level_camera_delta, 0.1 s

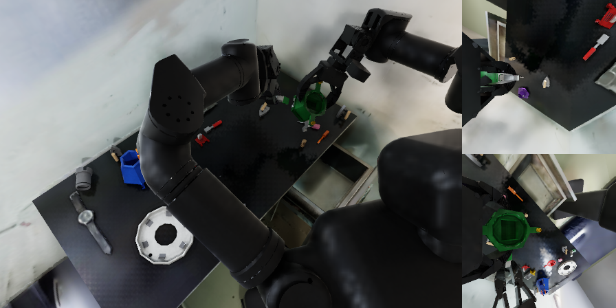R 261 606 595, -39 87 -30, -92 -40 4, 84. L 149 591 617, 40 87 30, 23 -40 89, 14. Camera 767, 1 83 56, 100 -1 0

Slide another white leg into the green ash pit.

R498499499500500501459 L501498501501500500486
